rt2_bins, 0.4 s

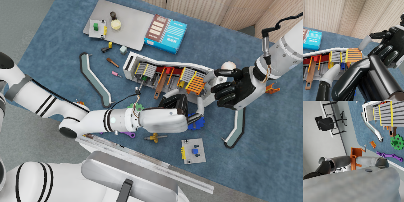R 348 -88 298, 1 93 -36, -24 -35 -91, 9, tips 4 102 114, -7 114 142, -14 81 85, -30 80 74, -46 82 66. L 285 -53 313, 82 -35 -46, -17 -91 38, 55, tips 10 87 133, 27 135 147, 22 86 74, 40 82 70, 57 84 62. Camera 138 -5 751, 24 8 -97, 33 -94 1

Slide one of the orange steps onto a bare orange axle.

0 128 128 128 128 128 128 255 128 128 128 128 128 128 128 128 128 128 128 128 128 128 128 138 124 123 128 128 128 107 128 128 128 128 128 128 128 128 128 128 128 128 128 128 128
